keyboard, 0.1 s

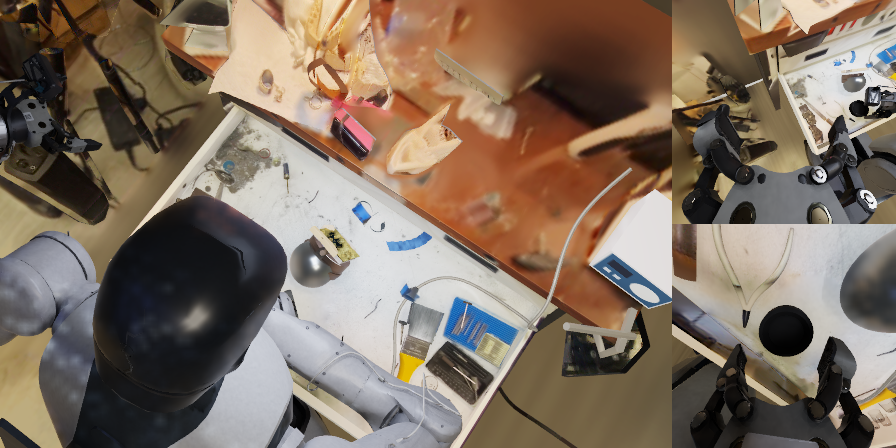R -137 1606 294, -7 97 24, 96 0 27, 102. L -425 1303 575, 71 56 43, 52 -1 -85, 121. Camera 1659, 0 96 28, 100 0 0

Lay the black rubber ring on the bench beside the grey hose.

R> a1 f9 s1 x1
